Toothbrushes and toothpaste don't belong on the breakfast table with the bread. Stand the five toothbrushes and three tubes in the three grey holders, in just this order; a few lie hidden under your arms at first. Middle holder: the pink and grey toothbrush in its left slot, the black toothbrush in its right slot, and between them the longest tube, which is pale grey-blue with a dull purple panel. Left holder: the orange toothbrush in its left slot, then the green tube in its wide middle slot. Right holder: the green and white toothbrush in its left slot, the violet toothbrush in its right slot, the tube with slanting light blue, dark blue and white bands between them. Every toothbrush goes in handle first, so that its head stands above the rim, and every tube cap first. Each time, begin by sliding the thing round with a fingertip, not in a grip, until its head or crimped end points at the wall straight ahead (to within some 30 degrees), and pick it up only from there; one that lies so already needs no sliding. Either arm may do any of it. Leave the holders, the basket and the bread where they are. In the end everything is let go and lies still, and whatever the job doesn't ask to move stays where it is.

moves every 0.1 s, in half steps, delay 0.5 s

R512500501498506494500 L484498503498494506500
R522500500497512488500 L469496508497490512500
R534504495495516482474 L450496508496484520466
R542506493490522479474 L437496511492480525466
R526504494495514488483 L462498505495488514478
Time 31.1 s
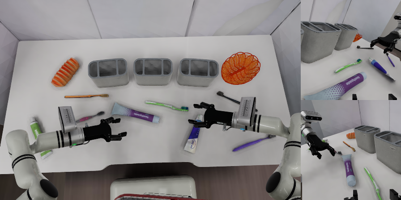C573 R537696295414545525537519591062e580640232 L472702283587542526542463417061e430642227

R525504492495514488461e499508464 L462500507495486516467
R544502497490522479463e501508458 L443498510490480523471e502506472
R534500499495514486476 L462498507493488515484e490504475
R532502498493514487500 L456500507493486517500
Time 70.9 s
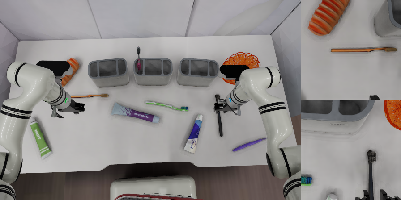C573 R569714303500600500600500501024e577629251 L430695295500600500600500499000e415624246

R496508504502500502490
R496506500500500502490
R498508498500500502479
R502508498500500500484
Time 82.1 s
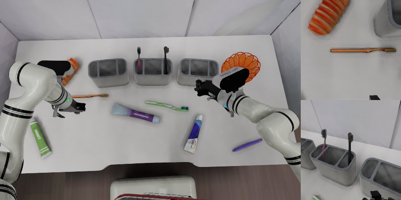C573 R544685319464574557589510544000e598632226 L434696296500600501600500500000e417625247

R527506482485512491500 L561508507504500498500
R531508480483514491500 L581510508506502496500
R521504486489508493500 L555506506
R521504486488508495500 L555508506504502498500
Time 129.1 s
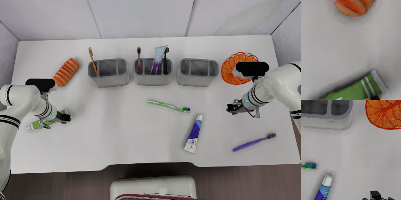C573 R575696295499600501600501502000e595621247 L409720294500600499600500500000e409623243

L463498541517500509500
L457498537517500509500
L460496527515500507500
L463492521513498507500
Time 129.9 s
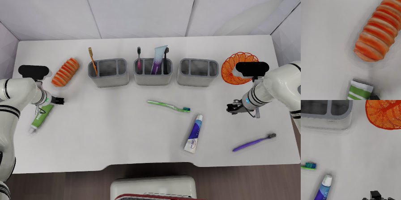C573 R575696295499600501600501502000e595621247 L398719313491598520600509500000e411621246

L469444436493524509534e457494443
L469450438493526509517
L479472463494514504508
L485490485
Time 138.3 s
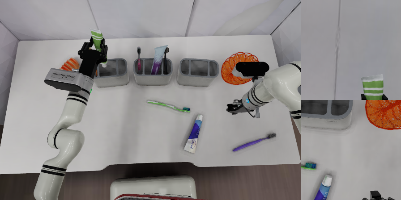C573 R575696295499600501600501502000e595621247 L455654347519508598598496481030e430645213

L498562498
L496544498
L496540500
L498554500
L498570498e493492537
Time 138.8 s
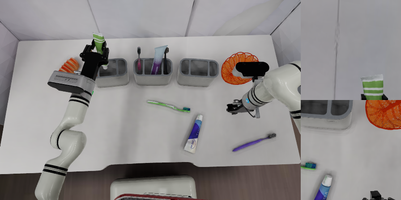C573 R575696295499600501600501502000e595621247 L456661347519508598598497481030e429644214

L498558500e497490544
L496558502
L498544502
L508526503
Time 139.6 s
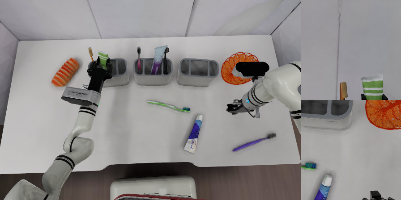C573 R575696295499600501600501502000e595621247 L454685345518509598598497482029e429642225

L494504500
L494504500
hold
L497488486
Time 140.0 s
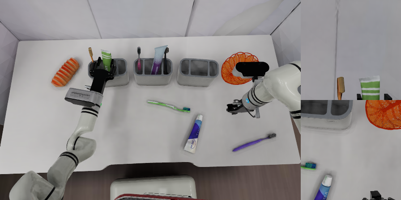C573 R575696295499600501600501502000e595621247 L456687346519508598598497481046e432642229

L496478470
L482474449
L475468436
L474456424
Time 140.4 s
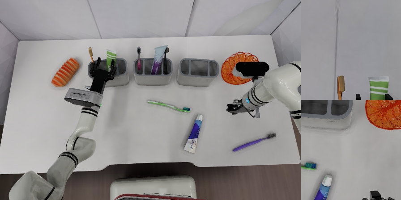C573 R575696295499600501600501502000e595621247 L456688345519508598598497481048e432642228

L473454416
L480478447
L486504481
L498508498
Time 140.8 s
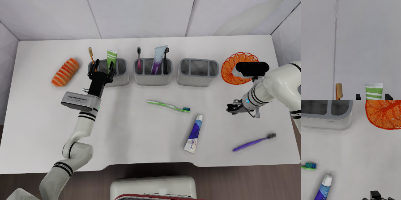C573 R575696295499600501600501502000e595621247 L456681339520507598598497480048e427643217

hold
hold
hold
hold
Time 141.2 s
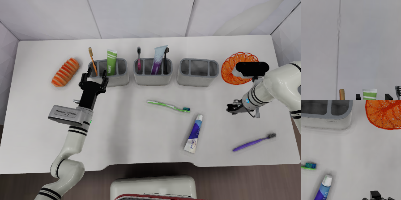C573 R575696295499600501600501502000e595621247 L452673327519507598598497481048e422642201

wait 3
R478500506
R459502513504500502500
R437504521508498503500
R431504521508498505500
R431504521508498505500
R435506521508498503500
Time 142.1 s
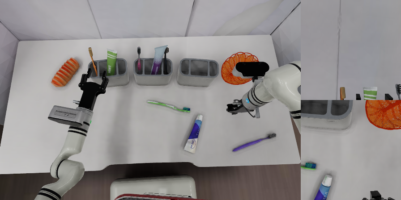C573 R575696296499600501600501501000e595622248 L452674327519508598598497481048e422642201

R432508523508498505500
R428508524508500505500
R429510521508500505500
R427512522508498505500
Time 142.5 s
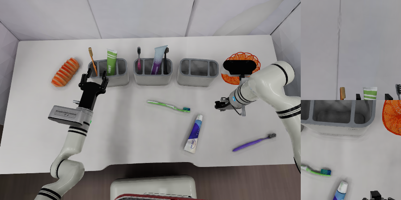C573 R563696299497600505600503502000e590624250 L452673327519508598598497481048e422642201

R429512521508498503500
R429514521508498503500
R427516522508500505500
R429516521508500505500
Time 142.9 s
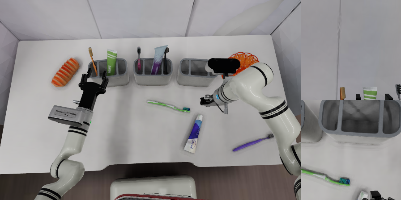C573 R548698305493599512600506502000e582626252 L452673327519508598598497481048e422642201

R429516521508498505500
R429518521508498505500
R429520520508498505500
R429520520508500503500
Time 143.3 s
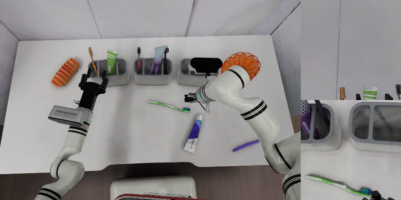C573 R536701309491598518600509502000e575627253 L452673327519508598598497481048e422642201

R435520519506500504500
R441516515506498504500
R457512511506498504500e483488511
R465512509e489484515
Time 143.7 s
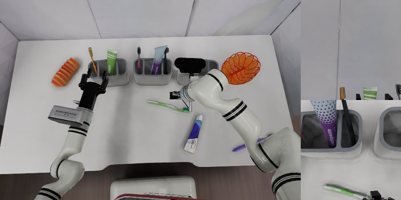C573 R523704313488596523599512503000e567629254 L452673327519508598598497481048e422642201

R475508514504500502500
R477504512
R478506504
R482506503502500502500
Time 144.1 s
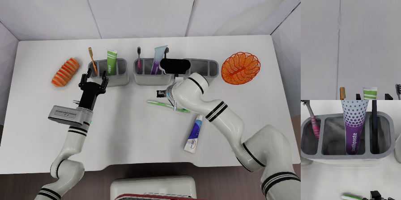C573 R510709317485595528599515504000e559628256 L452673327519508598598497481048e422642201

R484504503e501488510
R488504503e503486514
R493500509
R491502509502500502500
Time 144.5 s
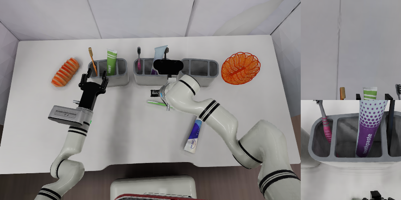C573 R506710319484594530599515504000e556626257 L452673327519508598598497481048e422642201

R490504503
R492502499
R496500498e502494506
Re504494506
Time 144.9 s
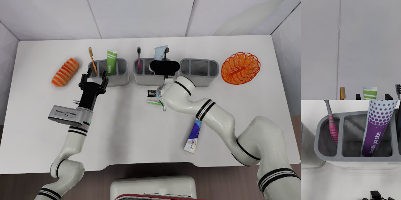C573 R503711319484594531599516504000e555624259 L452673327519508598598497481048e422642201

R500496504
R500498504
hold
hold
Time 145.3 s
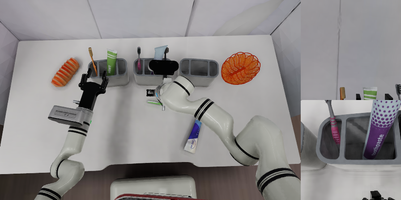C573 R502712320483594531599516504000e554624259 L452673327519508598598497481048e422642201

hold
hold
hold
R500518502
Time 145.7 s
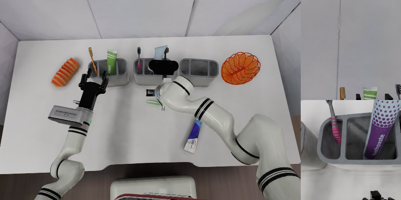C573 R502712320483593531599517504000e554623259 L452673327519508598598497481048e422642201

R500536502
R496540496
R492536497
R491524491
R491512485496500498500
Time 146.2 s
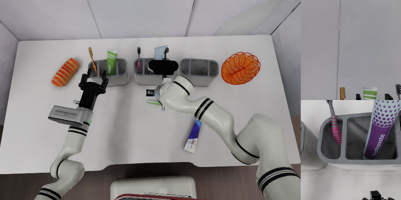C573 R502712320483593531599517504000e554623259 L452674327519508598598497481048e422642201

R492506475492500497500e488486507
R490502469490500497500e491484509
R489500461488500497500
R491500457488500495500
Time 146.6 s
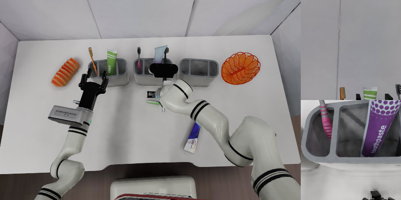C573 R503720320483593531599516504000e550623258 L452674327519508598598497481048e422642201

R490502445485498493500
R491502436483498491500
R499502434481498491500
R503502436481498491500
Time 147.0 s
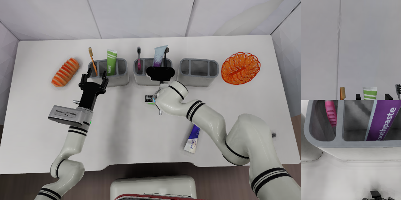C573 R501721315485595526599514503000e548622259 L452674327519508598598497481048e422642201

R513502439481500489500
R517502438483500489500e494490504
R526502442487500491500e523500506
R532500445490500495500
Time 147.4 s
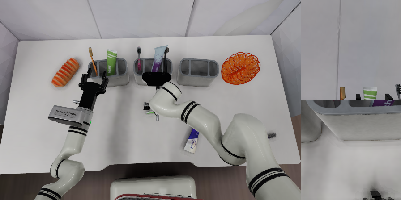C573 R501721305491598516600509501000e545621259 L452674327519508598598497481048e422642201

R544502452494500496500
R551504458
R558504465
R560502469e572504498
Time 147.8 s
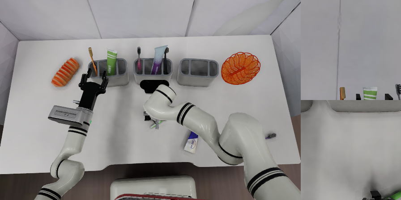C573 R503721292498600504600502501000e545621259 L452674327519508598598497481048e422642201

R558502477e564498499
R553500486
R540494497
R524486504
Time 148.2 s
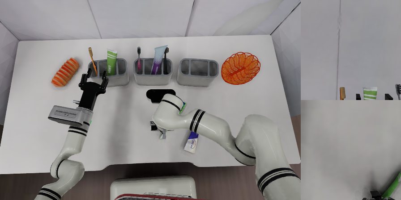C573 R512722281499600500600501502000e558624259 L452674327519508598598497481048e422642201

R508468531500506500520
R500454556500512500520
R502442572502518500523
R504438572500522500510
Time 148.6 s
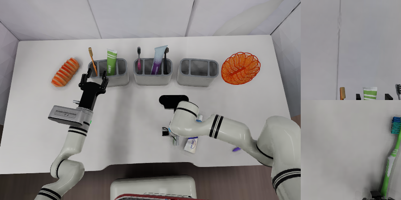C573 R521721278500600500600500502000e567624258 L452674327519508598598497481048e422642201

R503462544500514500505
R501486514
R500500496
hold
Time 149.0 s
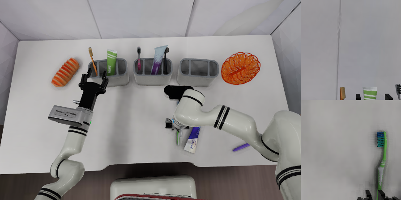C573 R523714286500600500600500495019e568620261 L452674327519508598598497481048e422642201

hold
R507510508
R513522517498502500500
R520534529498506500500
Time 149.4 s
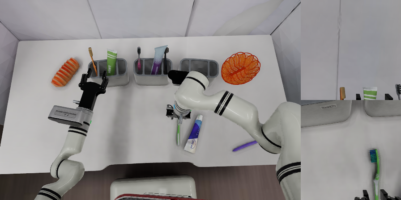C573 R524708293500600500599500487026e567616264 L452674327519508598598497481048e422642201

R521540535498508500500
R516540527498506500500
R505538516
R496528504
R494518498
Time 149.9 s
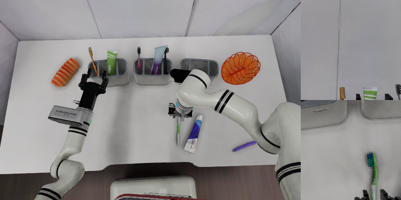C573 R526711296500600499599500486026e566616264 L452674327519508598598497481048e422642201

R492510499500500502486
R496508500500500502486
R498508498500500500478
R498506498500500500486
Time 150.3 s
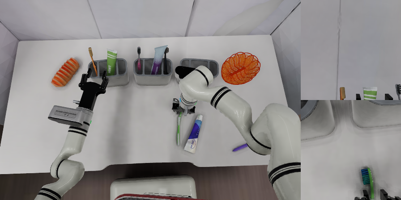C573 R530719301501600498598499483026e561617264 L452674327519508598598497481048e422642201

R496504498500500500495
R496502498500500502495
R496494498500500502495
R496486498
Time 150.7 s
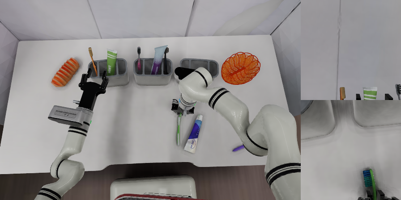C573 R530721301500600499598500482006e559618263 L452674327519508598598497481048e422642201

R500464500
R504450500
R506444504
R506444504
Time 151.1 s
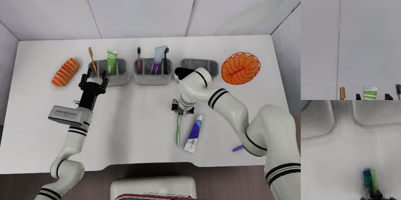C573 R530721301500600499598500482006e559618263 L452674327519508598598497481048e422642201

R502466504
R502488504
hold
hold
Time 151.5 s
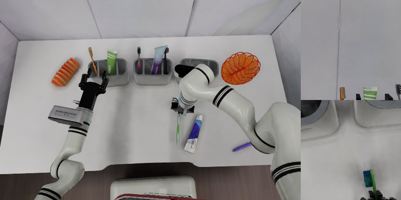C573 R529714300499600498598500482006e563616265 L452674327519508598598497481048e422642201

hold
R499490508506494500495
R499480518514490499495
R504470532522486500495
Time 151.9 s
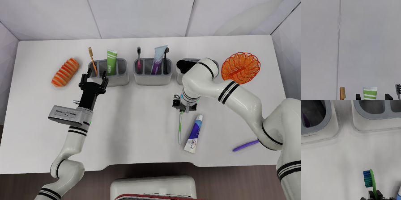C573 R530708301500600499598500482006e566613266 L452674327519508598598497481048e422642201

R507464540528482500495
R509462539528478500495
R509464535526476502495
R509466533524474504495
R508468531524474504495
R506470532522474504495
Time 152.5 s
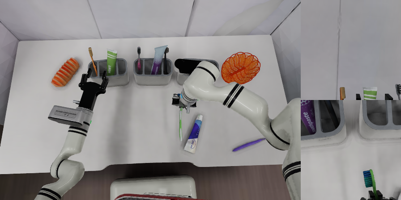C573 R529703305499599510600502491006e571612266 L452674327519508598598497481048e422642201

R506470530521472506495
R506470530521472508495
R508468531523474508495e552504468
R509464533523478510495e549506464
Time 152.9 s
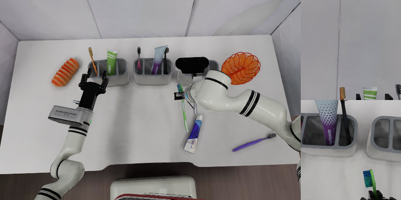C573 R529695313492595530599505512006e582610263 L452674327519508598598497481048e422642201

R507464534523480514495
R507460536523482516495
R507456538525484518495
R505454542526490520495
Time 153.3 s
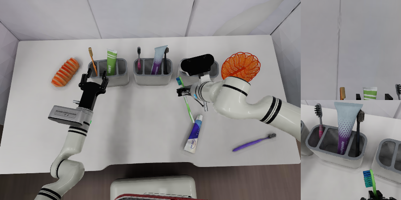C573 R529689318481590540595506532006e591609260 L452674327519508598598497481048e422642201

R507456542526496520495
R507456544526508520495
R507458544523516518495
R499460540523516518495
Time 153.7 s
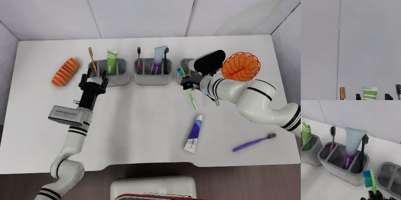C573 R529679326463577552586509550006e601610251 L452674327519508598598497481048e422642201

R497460540525518518495
R499460542525518516495e456580455
R495460542525518516495
R495464542523514518495
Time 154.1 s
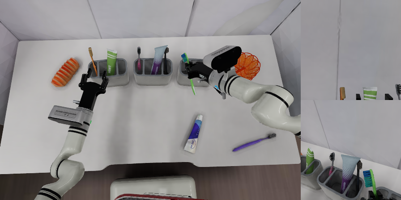C573 R530669336455560566587511548006e604615243 L452674327519508598598497481048e422642201

R495466540523510516495
R500478524513506509495
R494494504
hold
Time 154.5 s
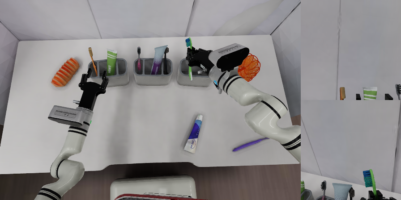C573 R531661344459544580591513540006e599626237 L452674327519508598598497481048e422642201

hold
hold
R498514498
R498530498
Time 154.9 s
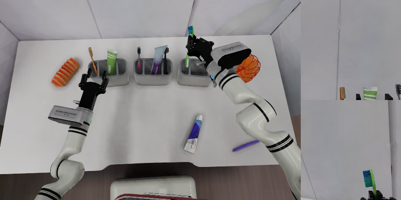C573 R531655350461530587592516536006e592634233 L452674327519508598598497481048e422642201

R502558496
R502570496
R502548496
R500546496
R500558498e479514494
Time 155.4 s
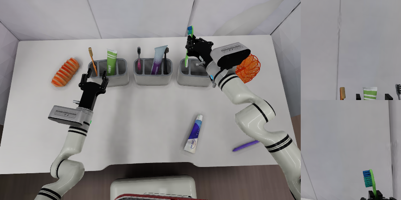C573 R531657351460530587592516536006e591634233 L452674327519508598598497481048e422642201

R502572494
R500562496
R500564496
R498550496
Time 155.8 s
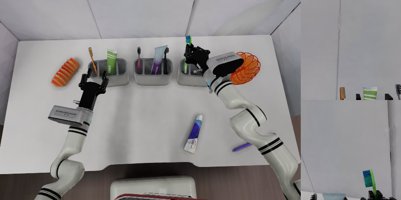C573 R531668350460529587592516536006e588637231 L452674327519508598598497481048e422642201

R494534498
R494514500502498502519
R496504498502498500519
R500498500500500500515
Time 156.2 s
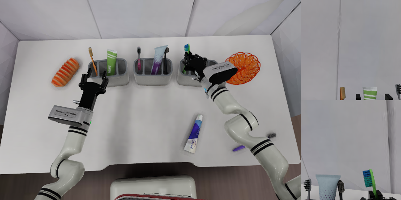C573 R532682349461530587592516536006e585638231 L452674327519508598598497481048e422642201

hold
hold
hold
hold
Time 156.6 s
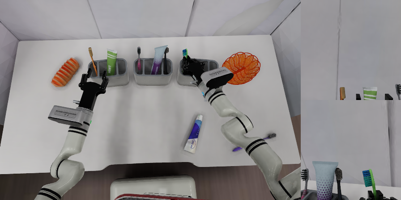C573 R531688349460529587592517537021e583639233 L452674327519508598598497481048e422642201

R507492487
R514482473
R525468456
R532460443
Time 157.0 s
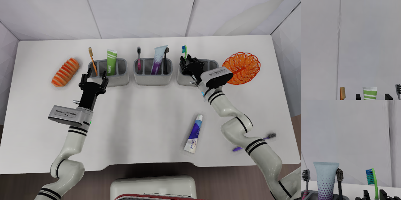C573 R531687349460530587592517536023e583639232 L452674327519508598598497481048e422642201

R523478462
R513504487
R500506498
hold
R496498498
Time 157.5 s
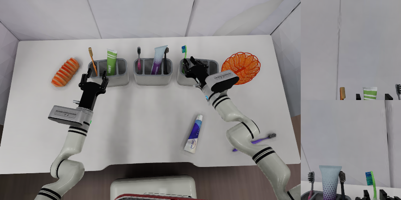C573 R534681343460529587591517537023e587639226 L452674327519508598598497481048e422642201

R496498498
hold
hold
hold
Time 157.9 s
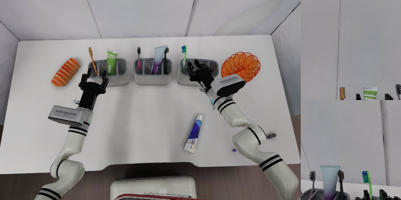C573 R536680340461530587592517536023e590639221 L452674327519508598598497481048e422642201

R517502487494502496500
R534504471487502493500
R555506462483504491486
R565510457479506490486
R561510457479506490491
R561510459479506490489e530480474
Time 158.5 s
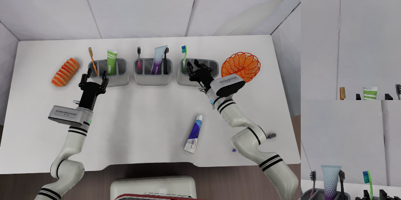C573 R536680338461531586592516536023e592638220 L452674327519508598598497481048e422642201

R563510457479506490490e530478476
R561512453477506492500
R565512453477506490500
R565512455477506490500
